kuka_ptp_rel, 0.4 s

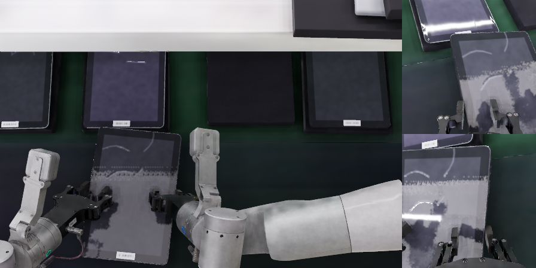R joints 67 15 -103 -107 130 -19 -63, 346 108 74, 44 34 -83, 3 -93 -36, 36. L joints -41 86 90 -120 -88 -1 10, 356 242 73, 62 -40 -67, -29 -92 28, 36. Camera 132 53 1098, 31 -1 -95, -2 -100 0

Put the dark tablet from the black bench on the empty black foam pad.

R: PTP_REL {A1 2.35, A2 5.81, A3 1.56, A4 0.98, A5 2.70, A6 6.83, A7 4.17}
R: GRIP(34.7)
L: PTP_REL {A1 -2.92, A2 -7.37, A3 -2.44, A4 1.53, A5 -3.40, A6 4.27, A7 6.74}
L: GRIP(33.8)
